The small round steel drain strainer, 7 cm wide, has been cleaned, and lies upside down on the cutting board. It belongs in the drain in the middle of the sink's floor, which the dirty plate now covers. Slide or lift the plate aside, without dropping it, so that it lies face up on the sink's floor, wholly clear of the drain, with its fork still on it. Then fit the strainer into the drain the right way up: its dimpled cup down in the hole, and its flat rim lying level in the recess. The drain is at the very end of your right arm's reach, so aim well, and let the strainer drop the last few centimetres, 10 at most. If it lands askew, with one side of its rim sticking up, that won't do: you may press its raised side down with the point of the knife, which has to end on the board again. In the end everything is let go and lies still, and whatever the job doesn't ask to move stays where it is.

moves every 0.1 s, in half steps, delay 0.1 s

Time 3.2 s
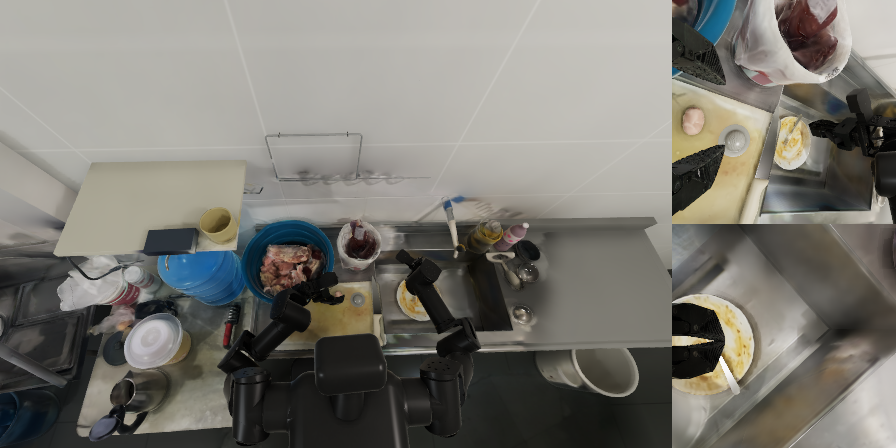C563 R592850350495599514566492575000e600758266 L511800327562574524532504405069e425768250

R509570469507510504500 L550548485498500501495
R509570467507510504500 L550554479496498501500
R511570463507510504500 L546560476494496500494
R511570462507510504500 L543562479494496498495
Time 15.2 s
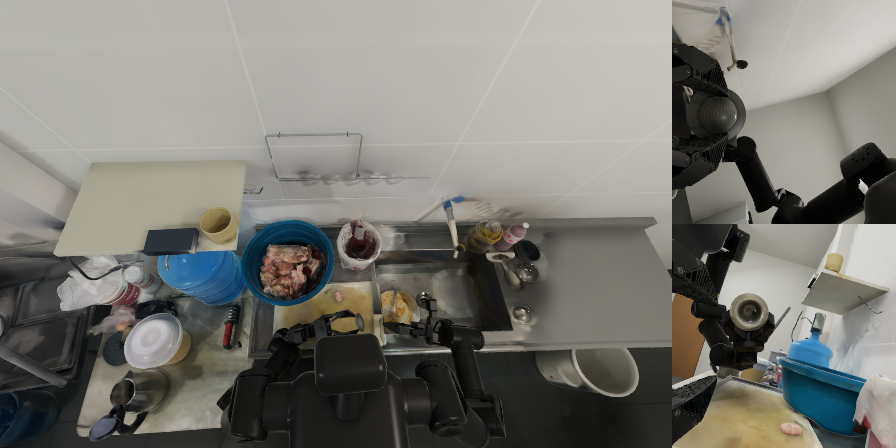C563 R542789287401488510491596526082e606758215 L524776288593463508519527405044e426771222

R476468491498504514500 L504490493502502492490
R474476495497504512500 L504496499
R469474499497504516500 L504498499
R467474499497504518500 L504498499
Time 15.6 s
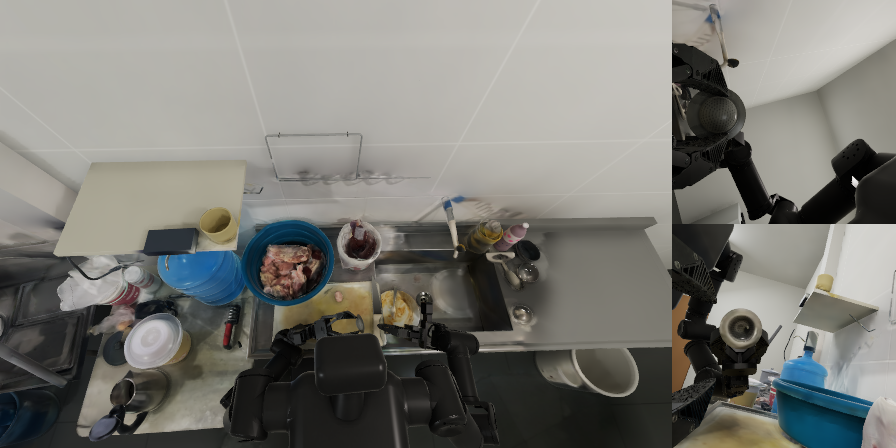C563 R538783286403479513482595525085e601760211 L524775288592460507519527406044e427772222

R473480500498504514500 L504498499
R477484502499504510500 L504498499
R485492500498502506500
R487494501498502506500
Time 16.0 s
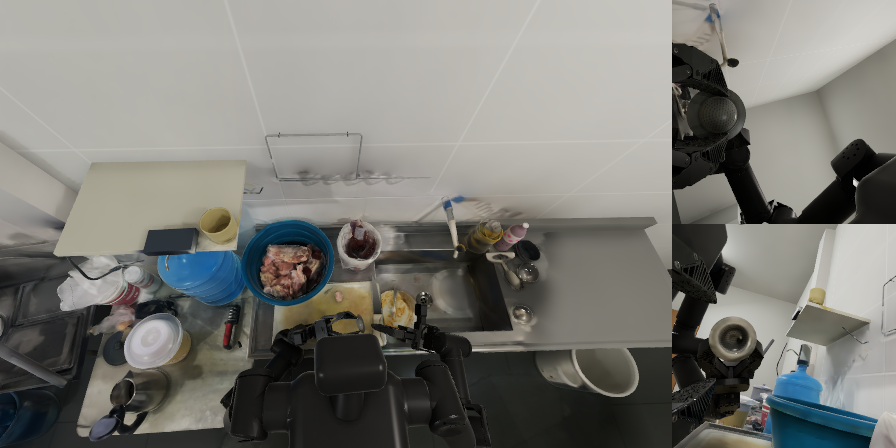C563 R533779286406470516474594524085e596762210 L524775287591460507519527406044e428772222

R487496502
R485496502498502506500e498502499
R487496502e501500502
R489500501499500504500
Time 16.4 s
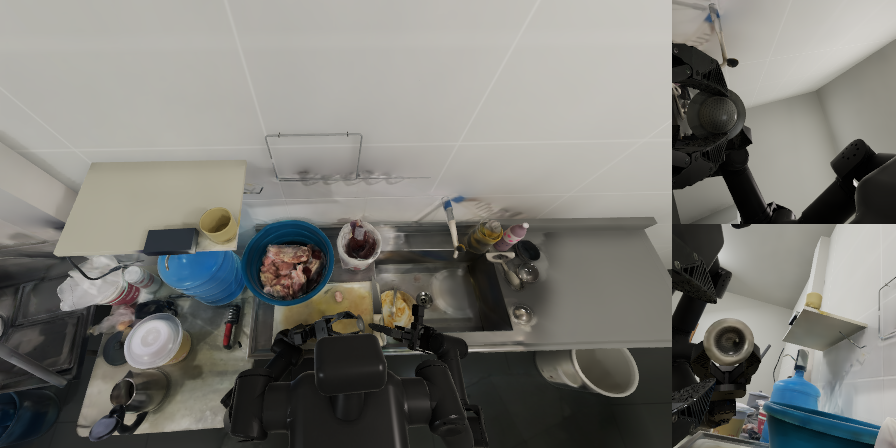C563 R530778286407467517471593524085e595763209 L524775287591460507519527406044e428772223

R491498504
R489496503500502506500
R493498502
R496500501
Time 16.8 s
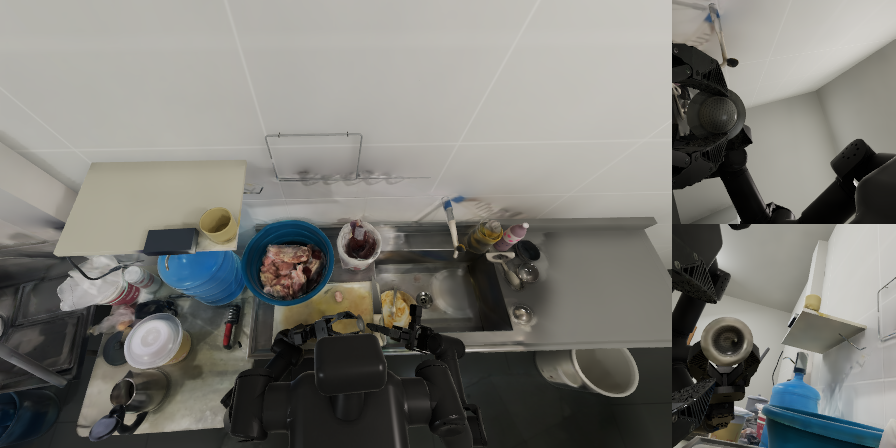C563 R528777287408464517468592524085e594763210 L524775287591460507519527406044e428772223

hold
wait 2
R491498504
R481494507
R475488507
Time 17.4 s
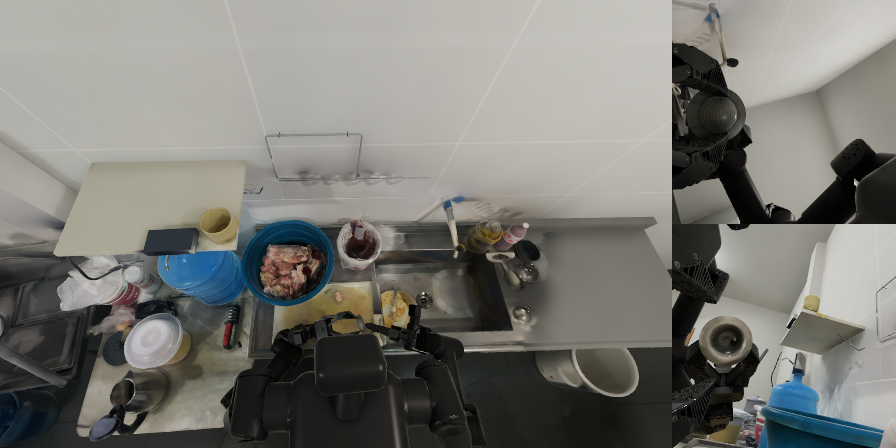C563 R527777287408464518468592524085e593764210 L525775287591460507519527406044e428772223

R476488505
R480490505e503500503
R484492504e509498505
R489498501
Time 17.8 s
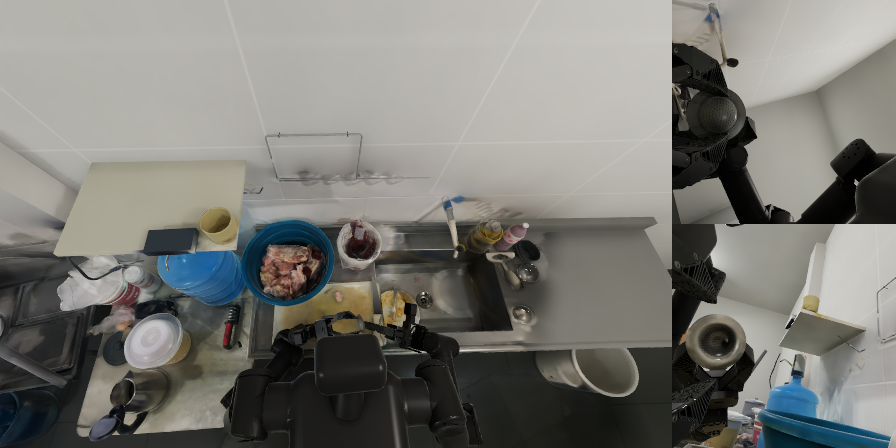C563 R523775288409463518468592524085e592764210 L525775287591460507519527406044e428772223

R489498501
R489496503
R489494503
R489494503e509498505
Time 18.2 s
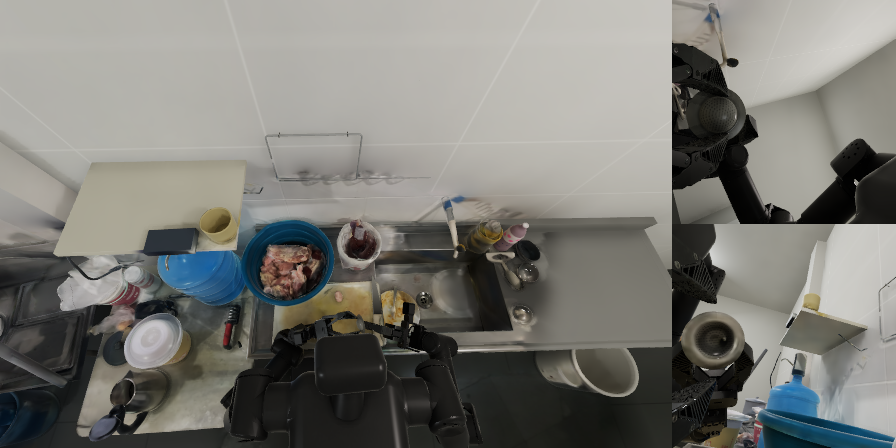C563 R521775289409464518468592524085e592764210 L525775287591460507519527406044e428772223

R494496500500498500486e512496503
R499502498499498498486
R500502500499500498488
R500500500500500500495
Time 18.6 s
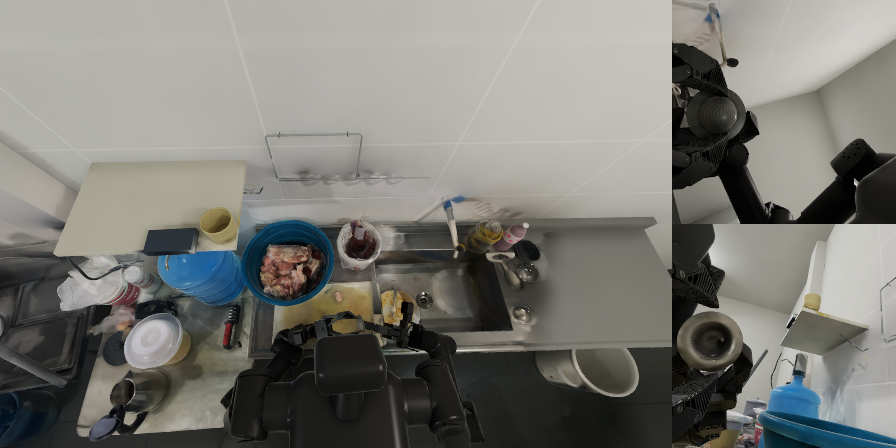C563 R520774289408464518468592523072e593764211 L525775287591460507519527406044e428772223

hold
hold
hold
R500500500500500500491
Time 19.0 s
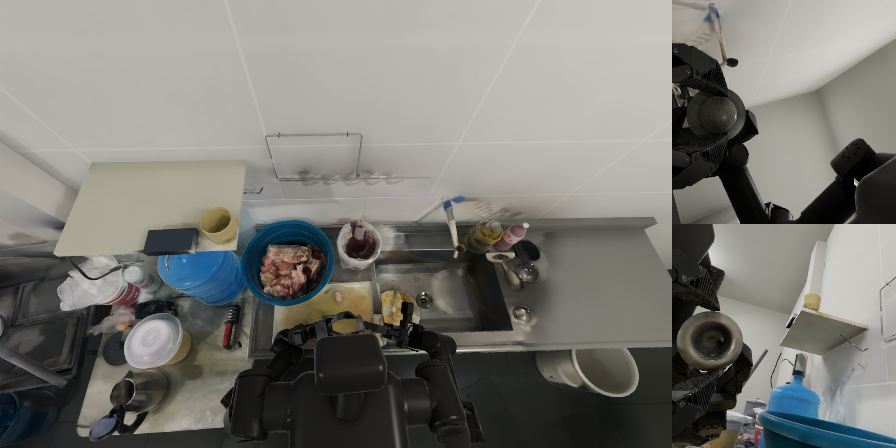C563 R520774289409464517468592523071e593764211 L525775287591460507519527406044e428772223

R500502500500500500491
R500500500500500500492
R500500500500500500493
R500500500500500500493
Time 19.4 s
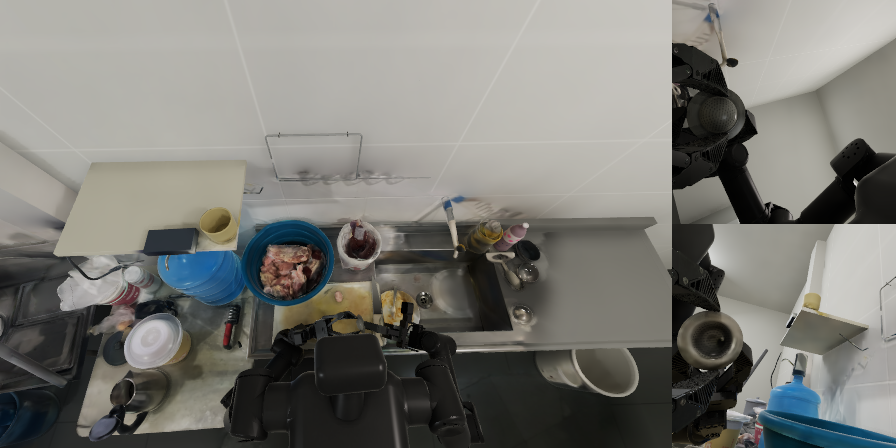C563 R520774289408464517468592523069e593764211 L525775287591460507519527406044e428772223

R500500500500500500493
R500500500500500500504
hold
R500500500500500500490
hold
R500500500500500500504
hold
L500500500500500500514
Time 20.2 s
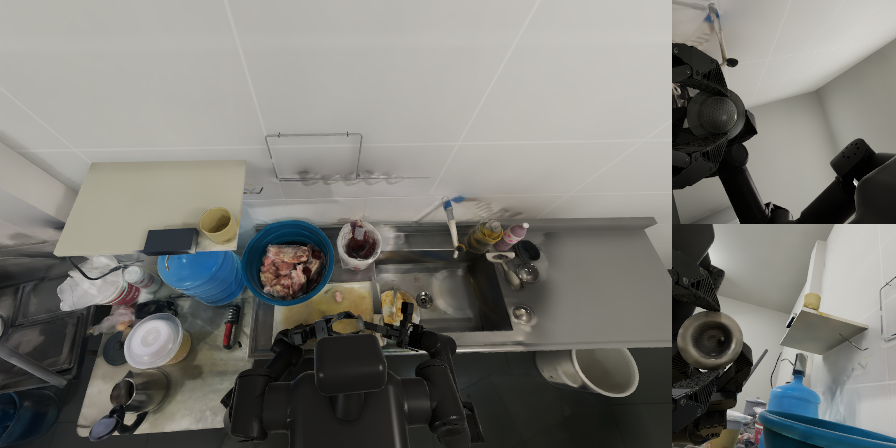C563 R520774289408464517468592523069e593764211 L525775287591460507519527406044e428772223

L500500500500500500514
L500500500500500500512
L498498499502500501506
hold
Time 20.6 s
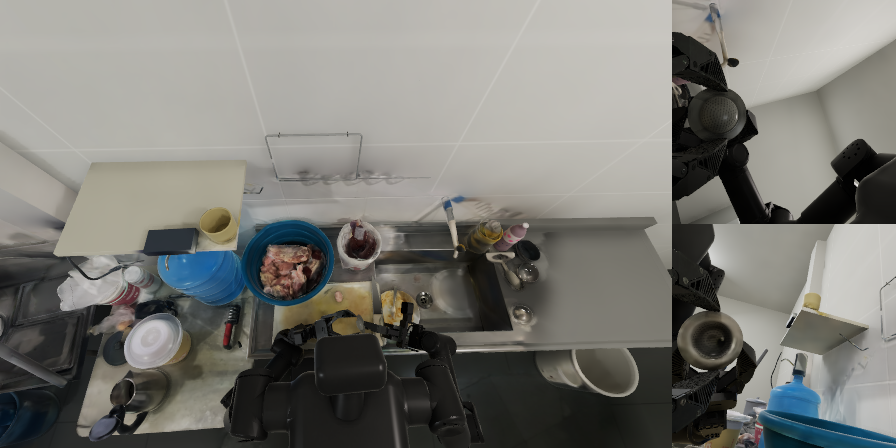C563 R520774289408464517468592523069e593764210 L525775287592460507518527406056e428772223

hold
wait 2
R526510497500502492500 L490500497
R550522492498504485500 L483500495
R562538501496506478500 L479502492
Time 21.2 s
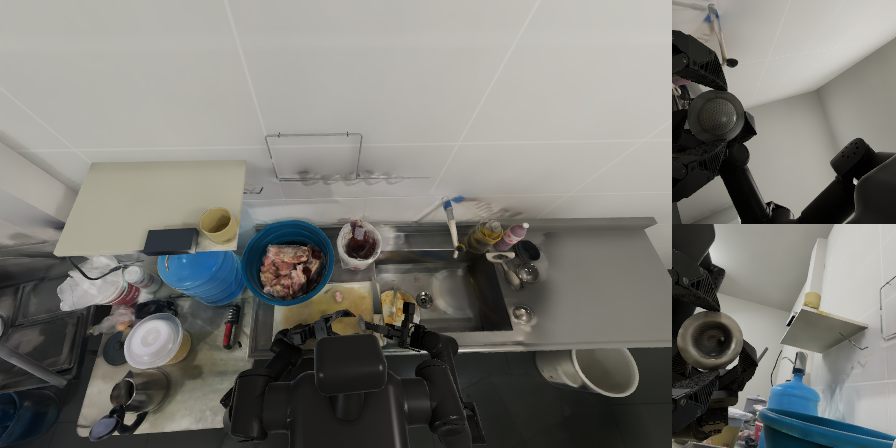C563 R525776288407468519473593523069e595763210 L523775287591460506519528406057e427771222

R559548511495506476500 L477502491
R558552517495506474500 L477502491
R555554520497506474500 L481502493
R552556523497506474500 L488500492
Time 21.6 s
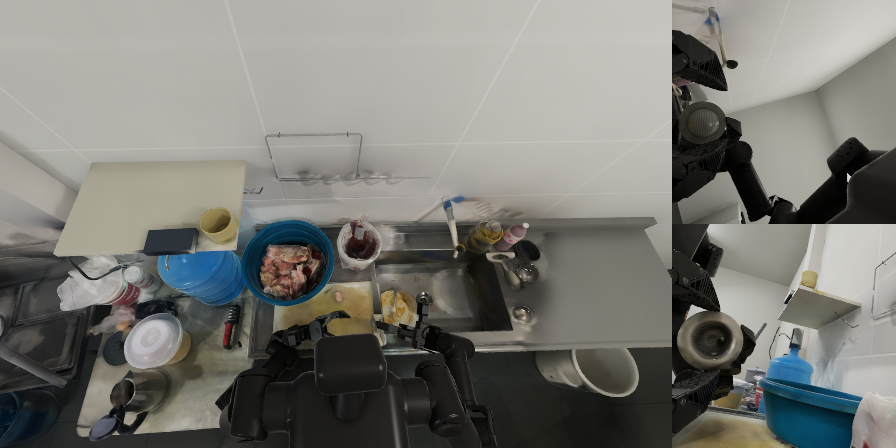C563 R535785291404484523489597522069e601759210 L519775286591460506519528406057e424770222

R550556527495506474500 L490500493
R534536520496504484500 L493502496
R534536520498504485500 L497502497
R541548524498504479500
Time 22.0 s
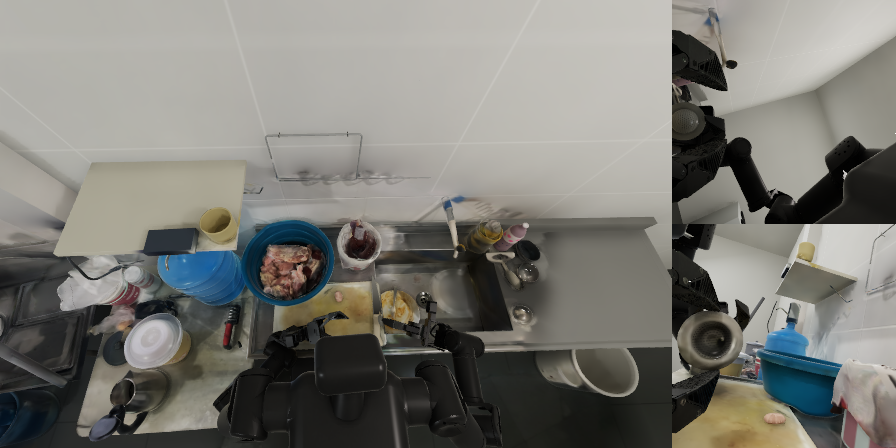C563 R543794295404497526503598520069e605758212 L517775286591460506519528406057e423770221

R552554530497506474500
R536534521497504482500
R534536520497504482500
R541546524496506478500
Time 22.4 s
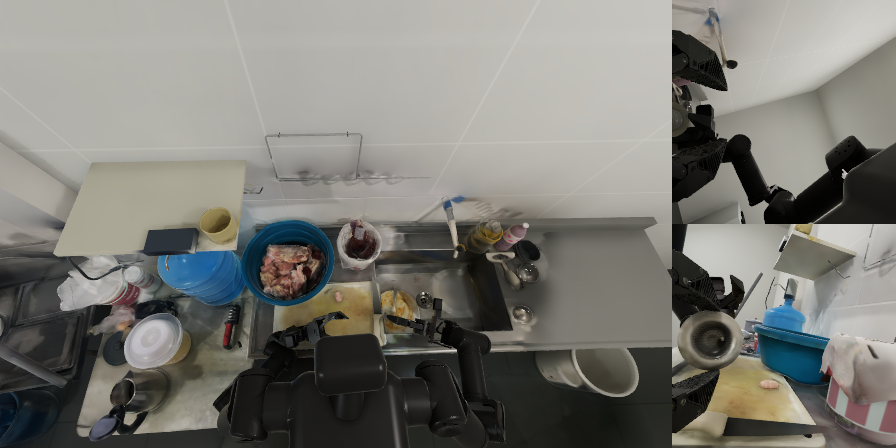C563 R550802300405511529517597517069e607757215 L517775285592460506519528406057e423770221

R552552530496508476500
R534534518498504485500
R534536518499504483500
R543546523496506476500
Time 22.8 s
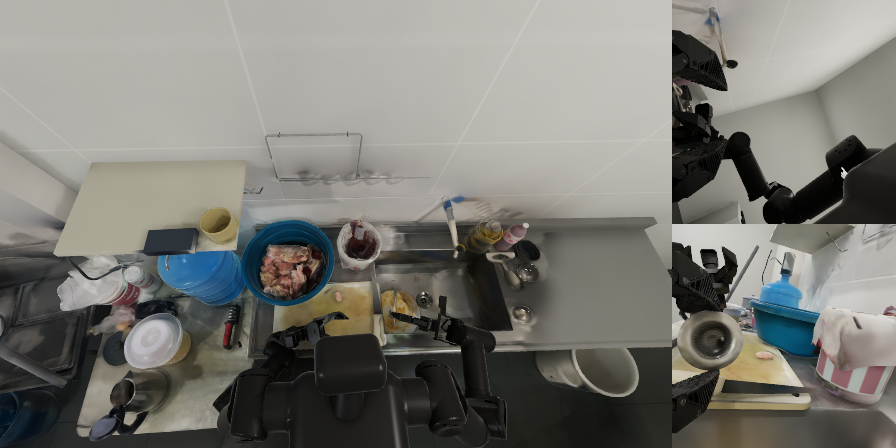C563 R557809303408523532529595515069e608757217 L517775285592460506519528406057e423770221

R553552526495506474500
R553552526497506474500
R554554524497506474500
R548550520496506476500
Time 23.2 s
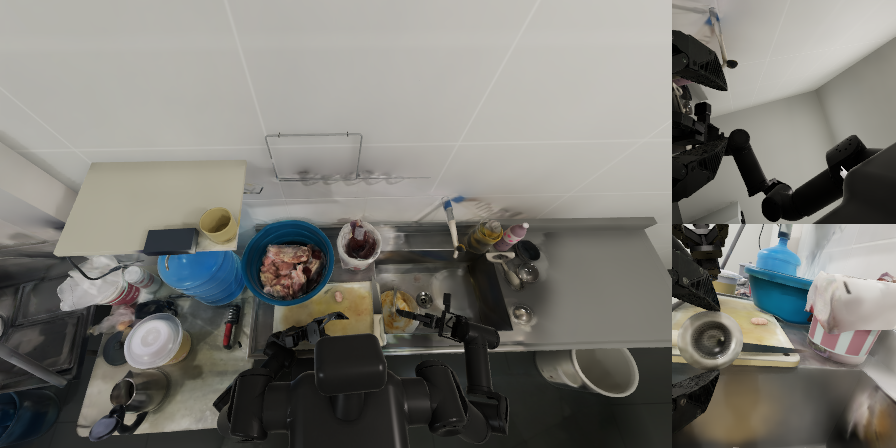C563 R568821309416542535548587511069e610757220 L517775285592460506519528406057e423770221

R548550520495506474500
R550552521495508474500
R547546518496506476500
R549546516496506476500
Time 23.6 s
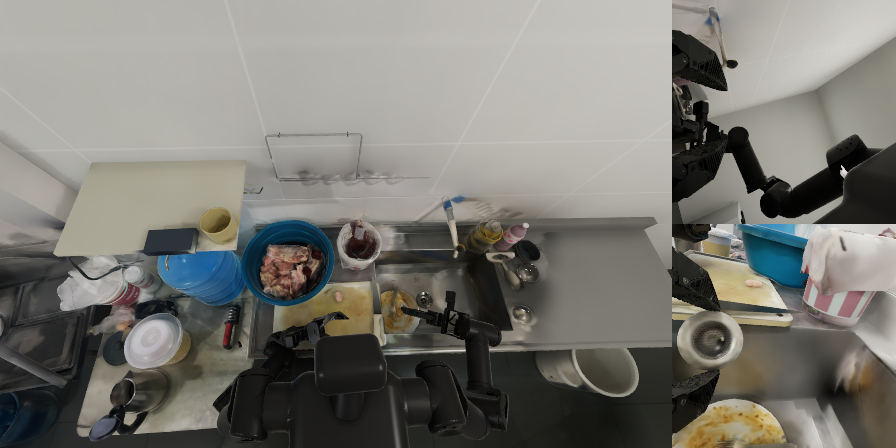C563 R577831312426557537563578506069e610757223 L517775285592460506519528406057e423770221

R551550517496506472500
R546546515496506476500
R542544514496506476500
R547552511496508472500
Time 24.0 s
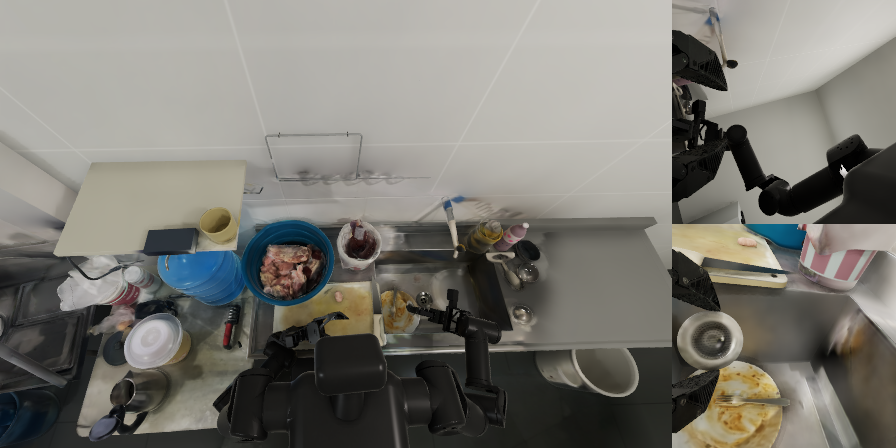C563 R586840315438569538575567502069e609758225 L517775285592460506519528406057e423770221

R539542509496506478500
R539544509496506478500
R549550510496508472500
R537542509498506477500
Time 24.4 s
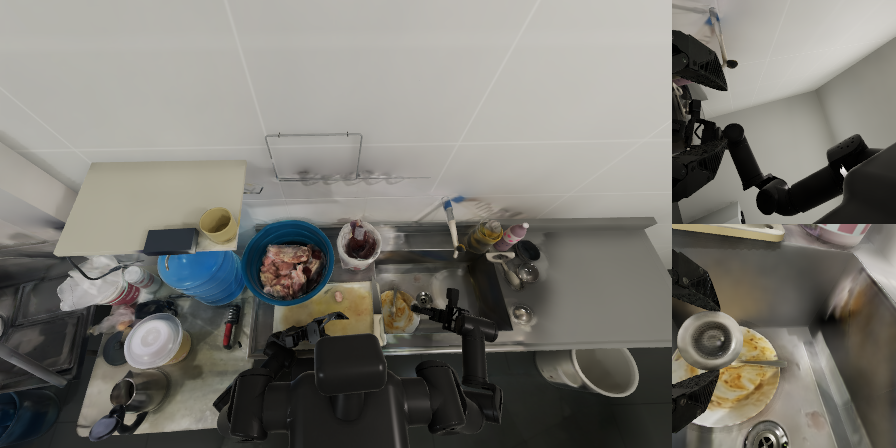C563 R597850317456582538587549495069e607760227 L517775285592460506519528406057e423770221

R537542509498506479500
R548550508495506474500
R538542507496506478500
R537542509496506478500
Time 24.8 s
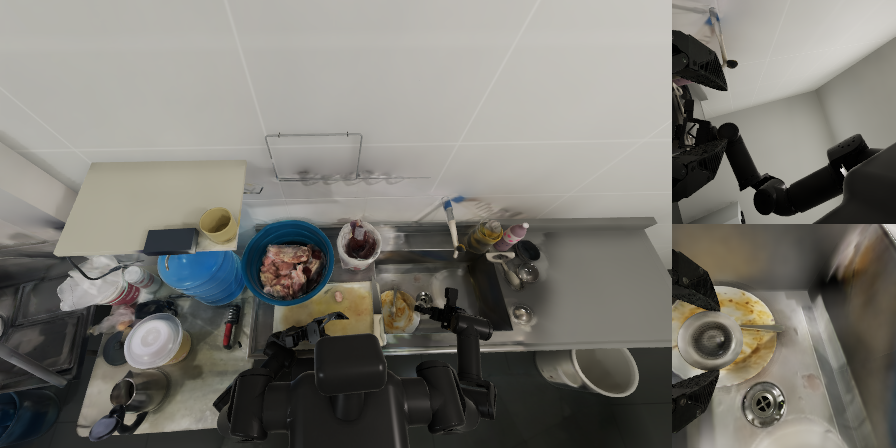C563 R605859319472588538594534491069e604762229 L517775285592460506519528406057e423770221

R547550509496508472500
R537542509496506478500
R527536508497504482500
R533534508497504480500e476514518
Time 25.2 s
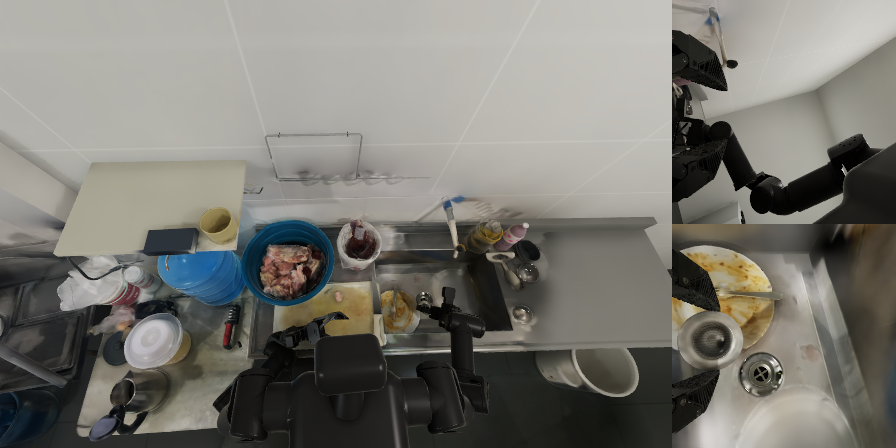C563 R613867320487592536597519486069e601764232 L517775285592460506519528406057e423770221

R526532505497504482500e476514518
R517526505498504487500
R515520504498504491500
R514516502498504491500
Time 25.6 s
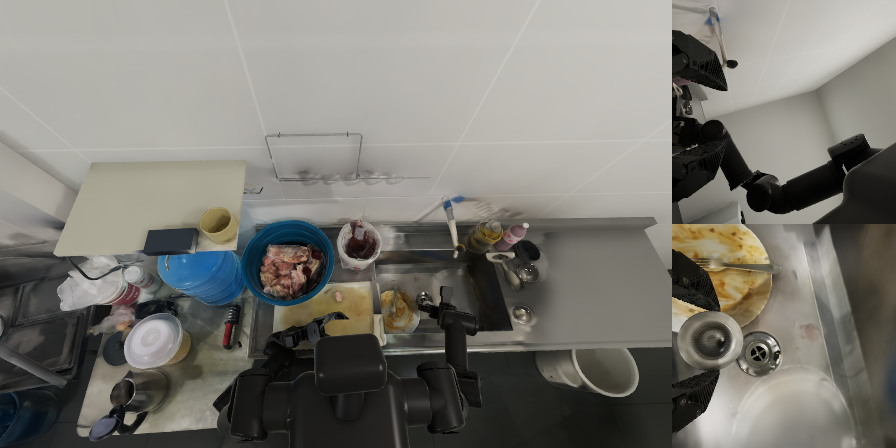C563 R619872321499594535598507483069e598766236 L517775285592460506519528406057e423770221

R512514501498502493500
R508512502499500496500
R510510501500500494500
R511510499500502494500
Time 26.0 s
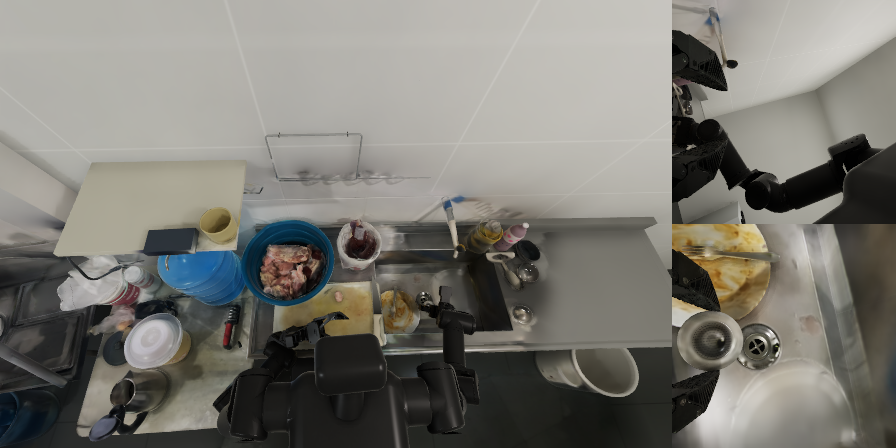C563 R621875322503594534598503483069e597767237 L517775285592460506519528406057e423770221

R506510500
R506510500499502496500
R506506500
R502504499
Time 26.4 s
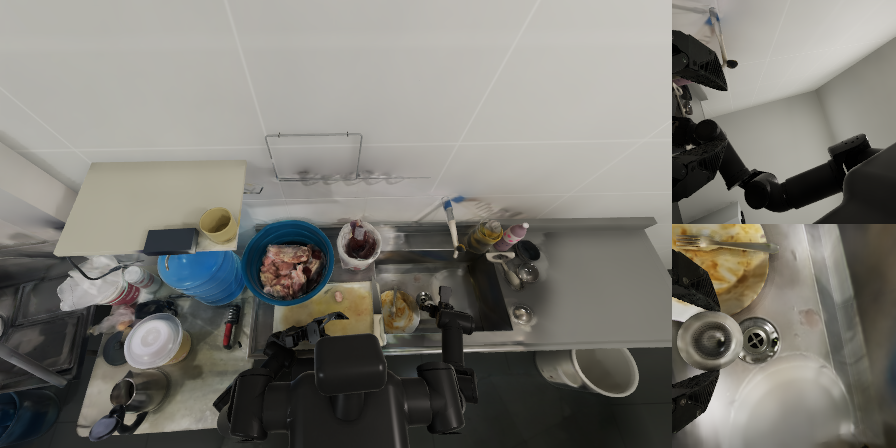C563 R623876322506594534598501482069e596767238 L517775285592460506519528406057e423770221

hold
hold
hold
R503512511
R504520522502500499500
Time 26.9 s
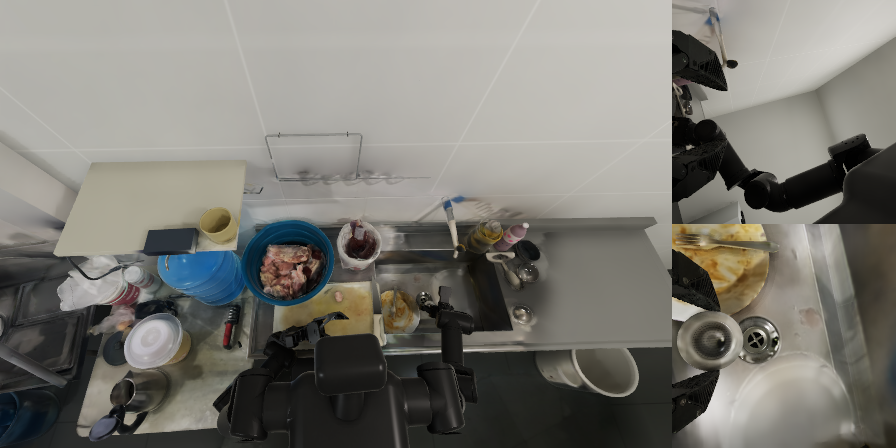C563 R623877322507594534598500481069e596767240 L517775285592460506519528406057e423770221

R503528538507500498500
R503532540509500498500
R498524529
R500520523502500501500
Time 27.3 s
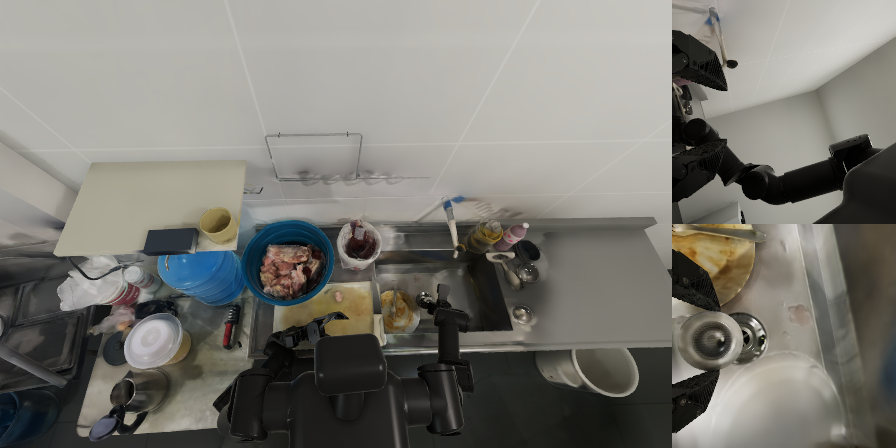C563 R624882329508592538598500481069e595767247 L517775285592460506519528406057e423770221

R503518526504500499500
R500518523
R499514518502500501500
R499510516
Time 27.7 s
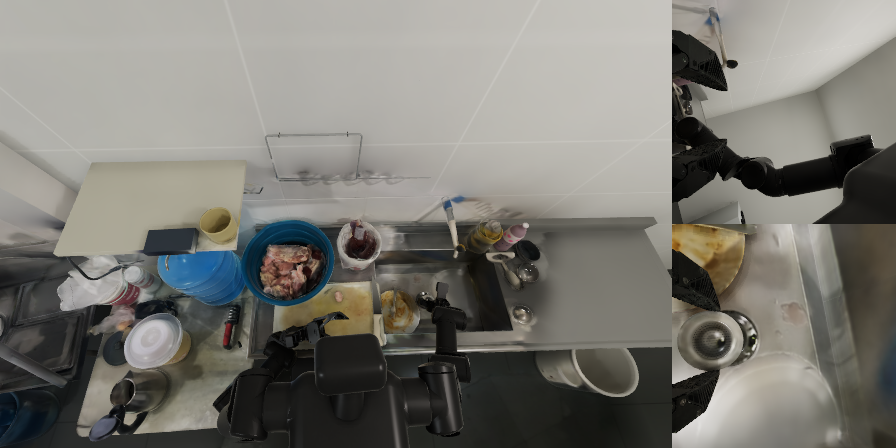C563 R625886333508591540598499481069e593766253 L517775285592460506519528406057e423770221

R498508514502500501500
R497508512
R497508510502500501500
R499508510
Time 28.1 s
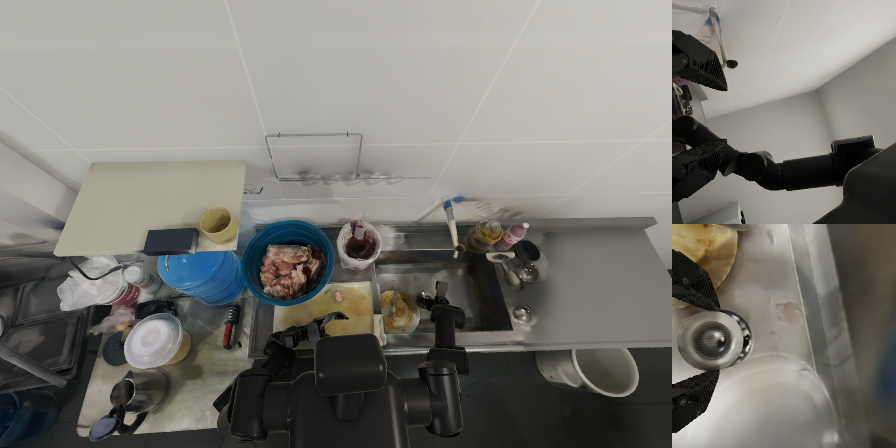C563 R625887335508591541598500481069e593765258 L517775285592460506519528406057e423770221

R497508510502500501500
R498506508
R497504503
hold
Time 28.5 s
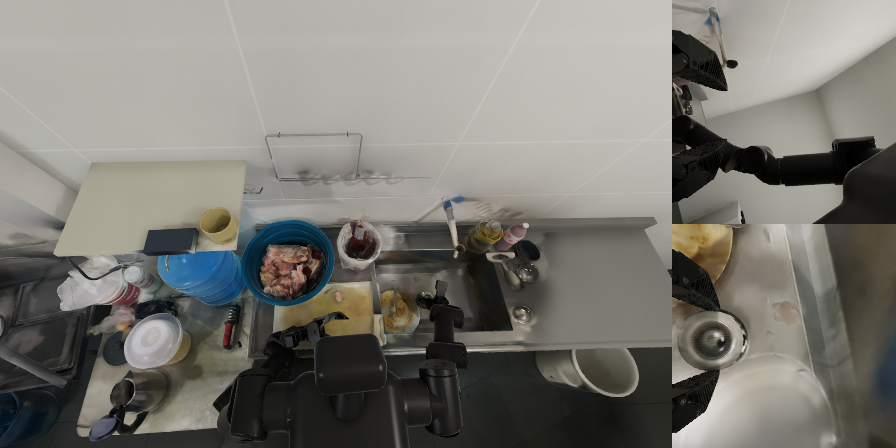C563 R626888337508590542598500481069e592763262 L517775285592460506519528406057e423770221

hold
hold
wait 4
R500500500501500498527
R500500500501500498527
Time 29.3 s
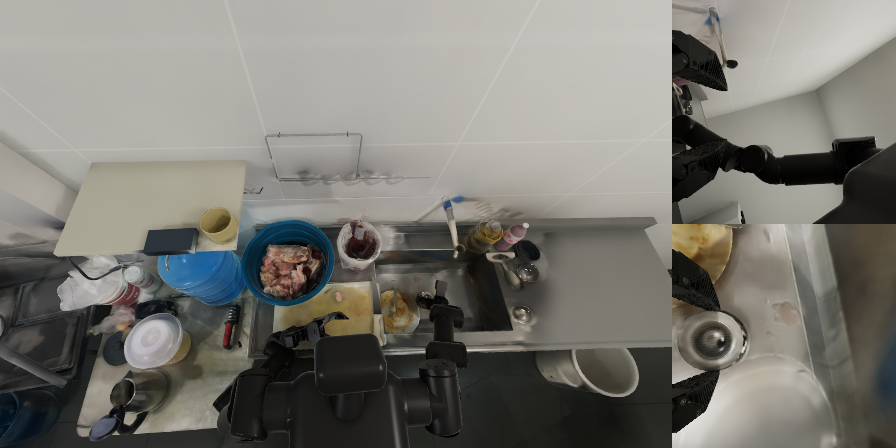C563 R625888337508590543598500481072e592763262 L517775285592460506519528406057e423770221

R500500500500500500523
R502500499500500500511
hold
hold
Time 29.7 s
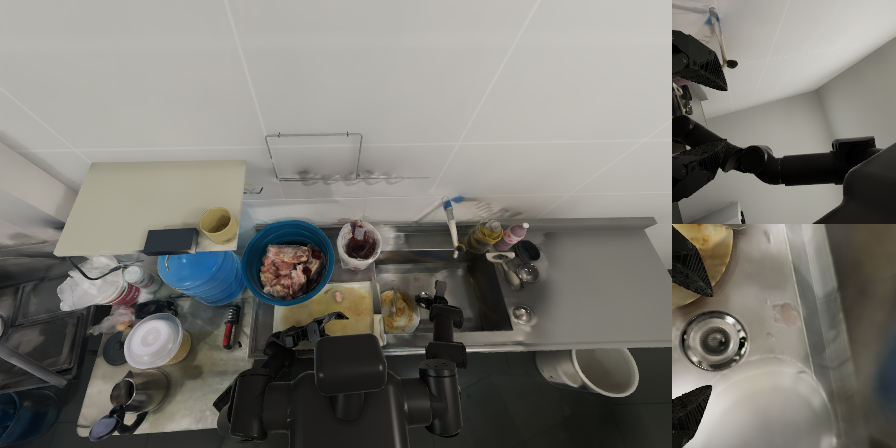C563 R625889337508590543598500482095e592764260 L517775285592460506519528406057e423770221

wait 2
R495474494
R491450487
R487422473
R484408460
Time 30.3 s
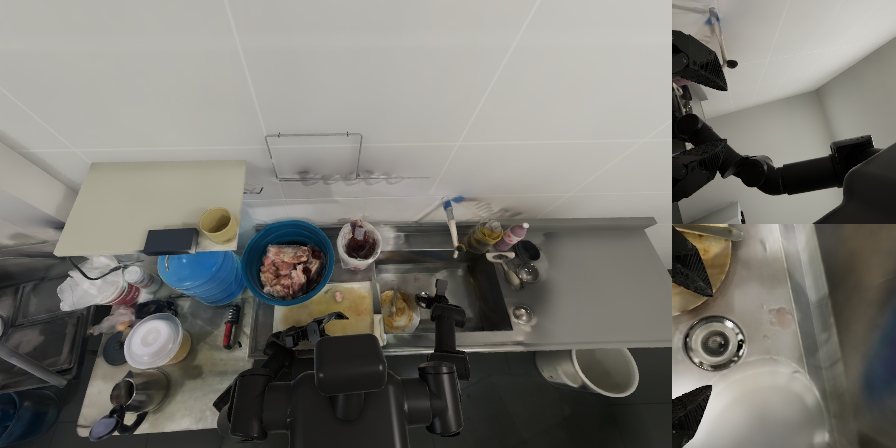C563 R623879335508590542598500481095e594766249 L517775285592460506519528406057e423770221

R483398464
R483398466
R487418473
R489438480
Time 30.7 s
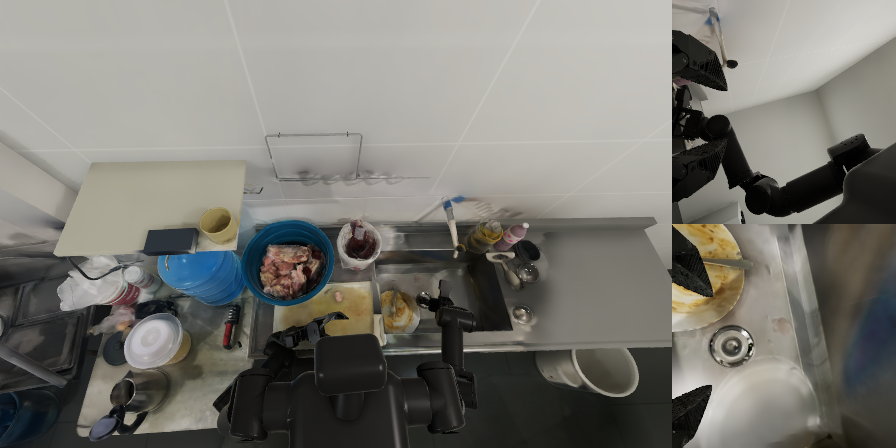C563 R621861330509590543598499482095e596767234 L517775285592460506519528406057e423770221

R492472485
R495492494
R495504496
R494502498
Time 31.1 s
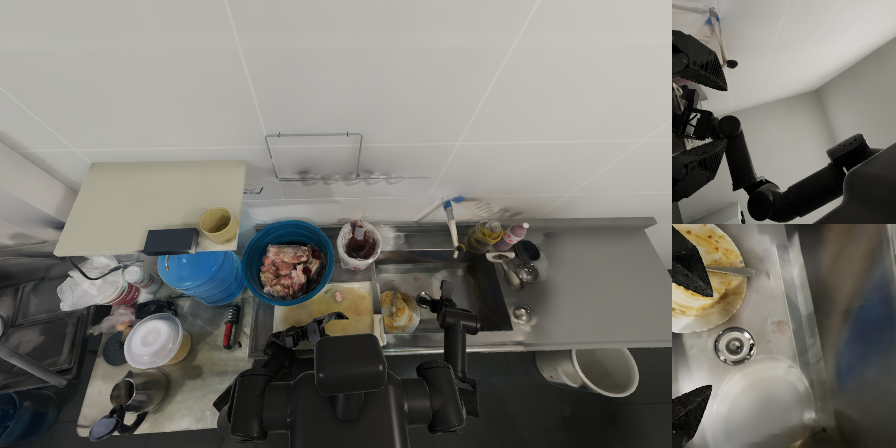C563 R620856328509590543598499482095e596767230 L517775285592460506519528406057e423770221

R494502498
hold
hold
hold
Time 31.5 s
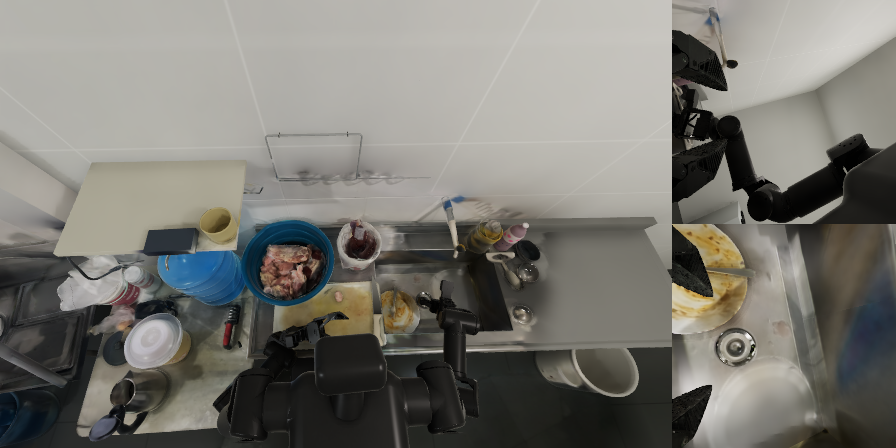C563 R619856328508590543598499482095e596767230 L517775285592460506519528406057e423770221

hold
hold
hold
hold
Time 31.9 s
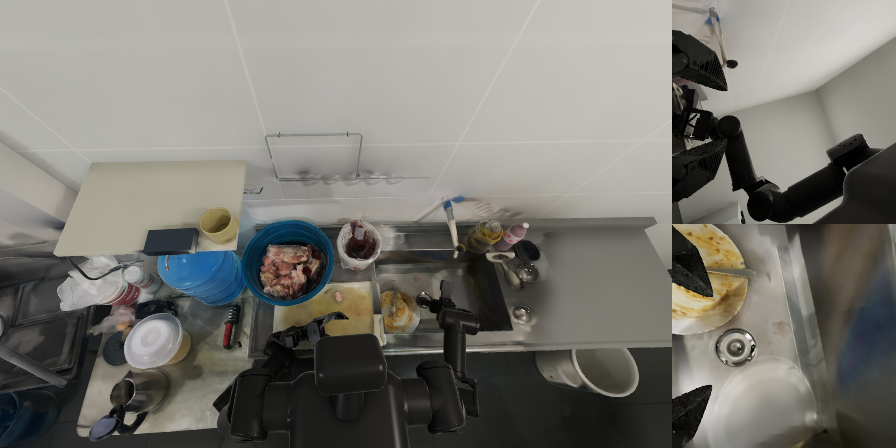C563 R619856328508590543598500482095e596767230 L517775285592460506519528406057e423770221

hold
hold
hold
hold
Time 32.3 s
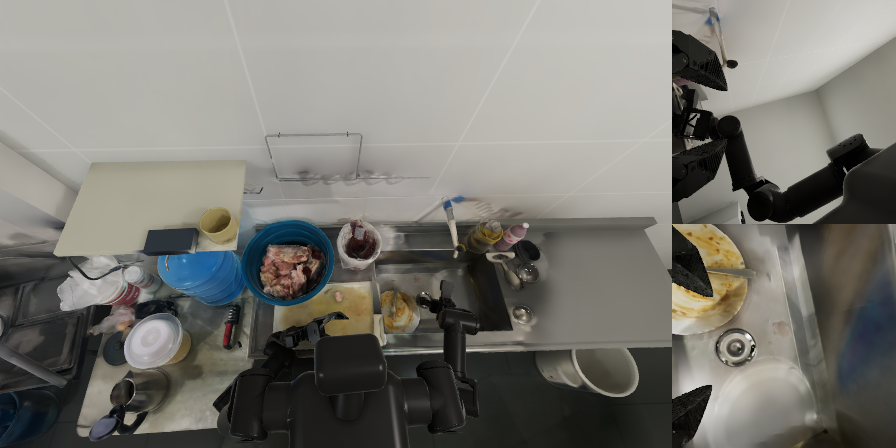C563 R619856328508590543598500482095e596767230 L517775285592460506519528406057e423770221

hold
hold
hold
hold
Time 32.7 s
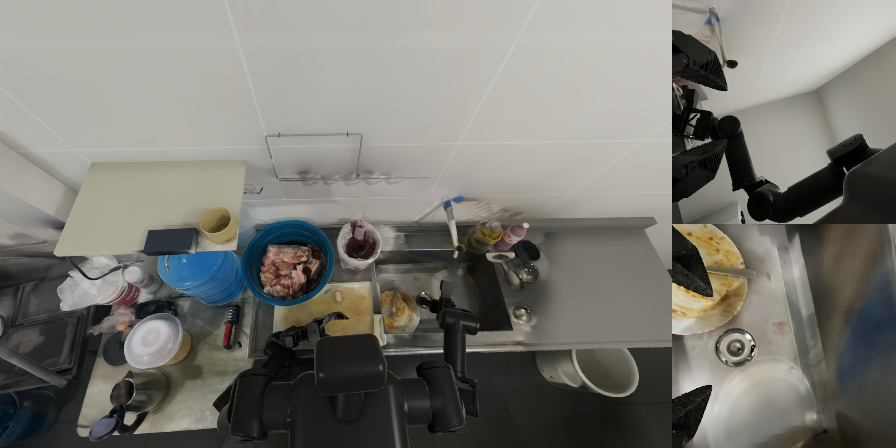C563 R619856328508590543598500482095e596767230 L517775285592460506519528406057e423770221

done
